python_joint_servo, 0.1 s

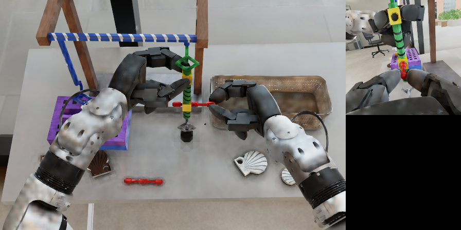R joints -44 -32 36 22 50 30 -9, 392 -31 135, 0 100 -2, 99 0 -15, 7, tips -17 93 120, -16 108 113, -53 60 56. L joints -44 28 -23 9 -46 33 10, 392 14 216, 4 -100 -2, 100 4 3, 16, tips 1 71 126, 1 94 129, 42 40 58. Camera -3 -1 702, 55 5 -83, 6 -100 -2
right.servo_j([-0.770, -0.554, 0.626, 0.379, 0.872, 0.524, -0.164])
right.gripper.move(0.007)
right.move_thumb(-0.017, 0.093, 0.120)
right.move_index(-0.016, 0.108, 0.113)
right.move_middle(-0.053, 0.060, 0.056)
left.servo_j([-0.770, 0.487, -0.397, 0.161, -0.805, 0.583, 0.171])
left.gripper.move(0.016)
left.move_thumb(0.001, 0.071, 0.126)
left.move_index(0.001, 0.094, 0.129)
left.move_middle(0.042, 0.040, 0.058)

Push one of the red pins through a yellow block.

right.servo_j([-0.779, -0.528, 0.636, 0.365, 0.864, 0.537, -0.200])
right.gripper.move(0.000)
left.gripper.move(0.000)
